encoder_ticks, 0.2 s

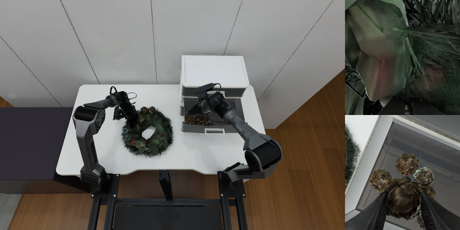R joints 24 80 -61 -8 53 9, 301 -177 229, 38 10 -92, 35 -93 4, 36. L joints -13 119 -72 -21 57 -100, 317 153 51, -23 -33 -92, 96 9 -27, 2. Camera -184 -22 1040, 49 -2 -87, -2 -100 1
2324,2958,1351,1958,2648,2154,36,1895,3407,1231,1810,2691,907,2

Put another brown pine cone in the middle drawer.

2235,2900,1407,1958,2605,2153,0,1898,3436,1257,1832,2671,910,3
